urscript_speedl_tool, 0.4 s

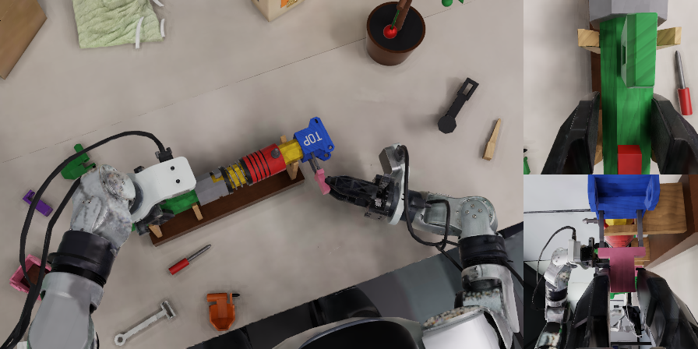R 105 854 244, -96 -3 26, -4 100 -2, 18. L -143 855 215, 30 94 14, 40 1 -92, 30. Camera 940, 0 96 30, 100 0 0

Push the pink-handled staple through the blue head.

speedl(in_tool([0.003, 0.001, -0.010, -0.02, -0.22, 0.00]), a=5) # right
rq_move(247) # right
speedl(in_tool([0.000, 0.000, 0.000, 0.00, 0.00, 0.00]), a=5) # left
rq_move(255) # left
